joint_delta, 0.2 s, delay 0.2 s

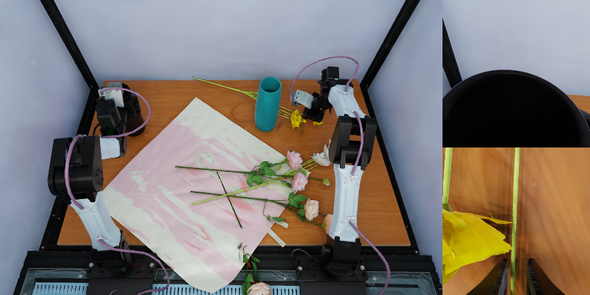R joints -6 148 130 -55 -14 -72, 566 -310 22, 29 23 -93, 91 -38 19, 14. L joints 6 109 52 49 0 0, 528 363 181, 98 11 -13, 12 -99 0, 79. Camera -173 -5 959, 53 2 -85, 2 -100 -2

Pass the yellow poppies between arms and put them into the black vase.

R501501503493506499486 L500500500500500500489
